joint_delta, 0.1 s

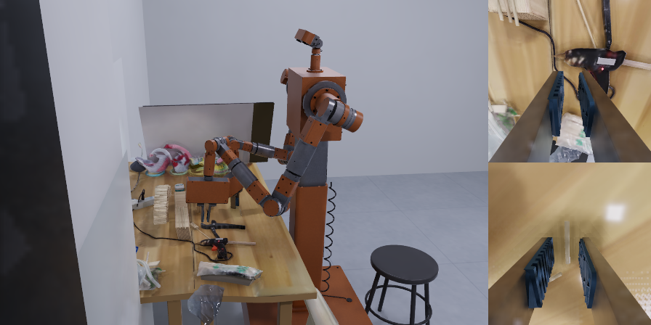R joints 109 -116 -98 -85 -22 108 44, 328 -68 18, 0 0 -100, -57 -83 0, 22. L joints -115 -88 126 -108 -15 122 44, 469 268 128, 10 1 -99, -99 -7 -10, 13. Camera 475 1776 901, -10 -93 -34, -99 10 0

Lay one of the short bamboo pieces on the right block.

R503511486505517502515499 L500500500500500500500499
